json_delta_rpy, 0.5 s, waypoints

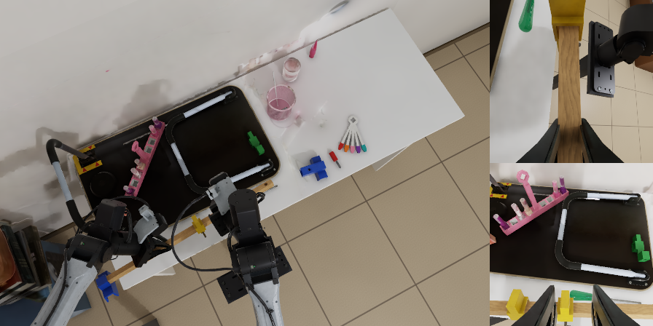R 200 -254 278, 73 8 -68, 11 -99 0, 30. L 173 -74 158, -32 -66 -68, -87 -7 48, 16. Camera 15 -224 1249, 23 -12 -97, -45 -89 0

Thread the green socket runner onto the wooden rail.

{"right": {"position": {"x": 21.4, "y": -18.0, "z": -26.1}, "rotation": {"roll": -1.3, "pitch": 7.8, "yaw": -0.2}}, "left": {"position": {"x": 5.5, "y": -3.3, "z": -39.1}, "rotation": {"roll": 0.0, "pitch": -18.1, "yaw": -1.5}, "grip": 0.00}}
